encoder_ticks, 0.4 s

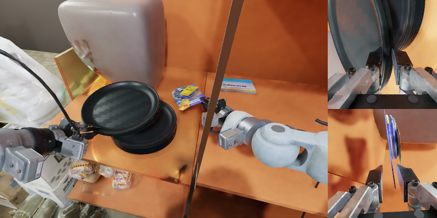R joints -58 -37 43 130 43 -35 -1, 546 -256 124, 97 4 -23, 22 7 97, 20. L joints 82 31 -75 -102 -37 -15 48, 514 125 140, 54 -63 -56, -37 43 -83, 13. Camera 115 66 519, 71 -27 -64, -36 -93 0
1389,1624,2537,3526,2537,1647,2032,20,2980,2406,1193,889,1625,1877,2592,13

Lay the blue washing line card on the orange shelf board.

1470,1611,2372,3537,2596,1579,2110,0,3014,2473,1189,825,1620,1950,2493,0
